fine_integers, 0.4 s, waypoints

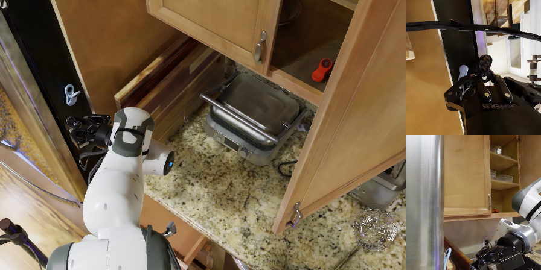R 320 421 397, 2 98 -19, -98 6 19, 33. Camera -134 -256 1480, 47 25 -85, 48 -88 0
31965,42081,39717,-12145,15109,12249,3291

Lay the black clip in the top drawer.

29248,40000,30468,-12677,20537,13162,1
